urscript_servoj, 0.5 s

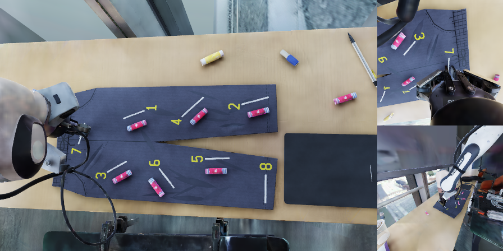R joints 40 42 -18 -107 21 146 22, 579 243 23, -1 0 -100, 22 98 0, 12. Camera 454 -191 850, 17 18 -97, 5 -98 -17
servoj([0.7002, 0.7362, -0.3104, -1.8632, 0.3653, 2.5440, 0.3815])
rq_move(219)

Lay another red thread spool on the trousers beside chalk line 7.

servoj([0.7475, 0.8951, -0.3229, -1.4481, 0.3243, 2.3174, 0.5458])
rq_move(147)
